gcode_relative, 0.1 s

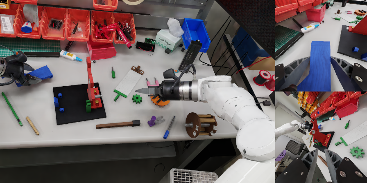R 513 -150 151, 18 89 -42, 57 -44 -69, 18. L 623 274 42, 42 -56 -71, -80 -60 1, 52. Camera -15 -8 858, 60 -15 -79, 0 -98 18

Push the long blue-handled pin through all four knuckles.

T1 G91 G1 X-3.2 Y-3.8 Z-1.4 A-2.4 B-1.4 C2.7 S18.2
T2 G91 G1 X-5.7 Y-5.3 Z9.4 A2.7 B1.2 C-0.8 S11.0
